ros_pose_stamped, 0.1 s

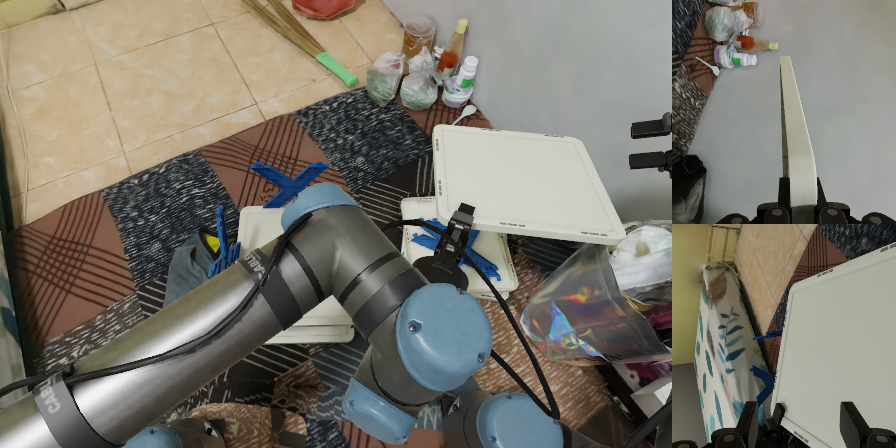R 322 -427 526, 31 81 -50, -18 -46 -87, 57. L 288 -213 432, 82 -53 -20, 22 -4 98, 14. Camera 27 -3 943, 46 -4 -89, -9 -100 0
right_pose: {position: {x: 0.3220, y: -0.4266, z: 0.5263}, orientation: {x: -0.851, y: 0.160, z: -0.091, w: 0.492}}
right_gripper: {position: 0.0571}
left_pose: {position: {x: 0.2878, y: -0.2134, z: 0.4320}, orientation: {x: 0.665, y: 0.399, z: 0.278, w: 0.566}}
left_gripper: {position: 0.0142}

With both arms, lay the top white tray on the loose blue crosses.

right_pose: {position: {x: 0.3218, y: -0.4268, z: 0.5261}, orientation: {x: -0.851, y: 0.159, z: -0.091, w: 0.492}}
right_gripper: {position: 0.0574}
left_pose: {position: {x: 0.2700, y: -0.2286, z: 0.3942}, orientation: {x: 0.633, y: 0.455, z: 0.325, w: 0.536}}
left_gripper: {position: 0.0002}
